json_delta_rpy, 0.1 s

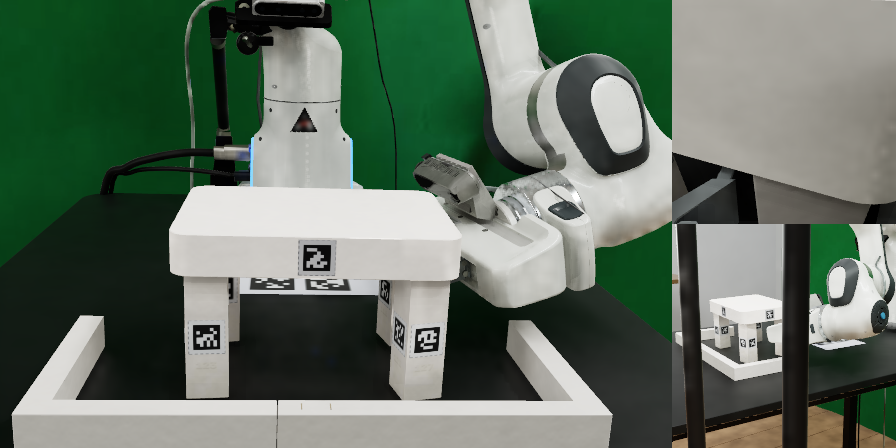R 493 49 74, 19 -96 -23, -98 -20 3, 31. Camera 1151 -107 276, -96 14 -24, 13 99 3

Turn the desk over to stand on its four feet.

{"arm": {"position": {"x": 0.4, "y": -0.3, "z": 0.0}, "grip": 0.00}}
